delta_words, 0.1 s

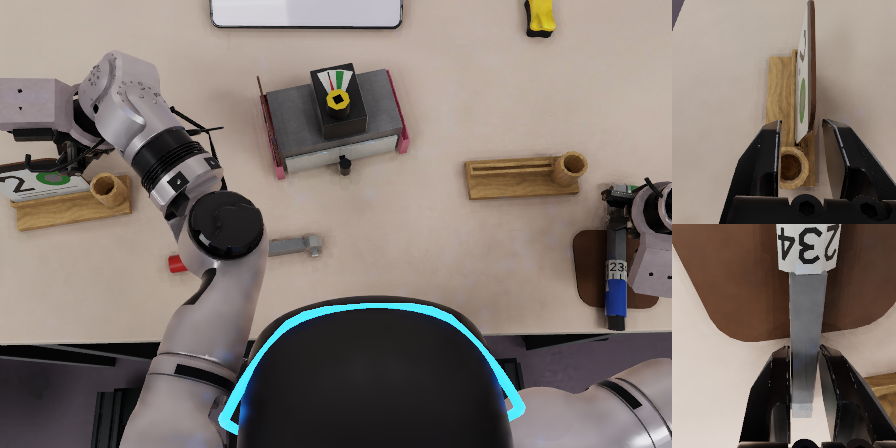R 369 652 205, 2 99 14, -99 -1 16, 14. L -319 558 255, -69 71 -14, -18 2 98, 24. Camera 671, 0 95 30, 100 0 0

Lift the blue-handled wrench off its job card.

R right 0 tipaway 0 close 14 L right 0 open 1
